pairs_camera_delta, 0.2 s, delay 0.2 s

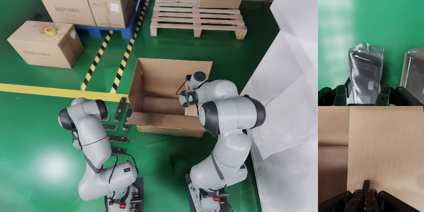R 241 -75 1266, 6 25 97, 99 9 -8, 0. L -492 346 1387, 24 66 71, 11 -74 66, 52. Camera 1354, -2 -56 -83

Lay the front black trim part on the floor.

R: position x=-2 y=+1 z=+2 rotation rx=+0.5 ry=+0.0 rz=+0.3 | L: position x=+7 y=+1 z=+1 rotation rx=+1.0 ry=+1.2 rz=-0.3 grip=-40
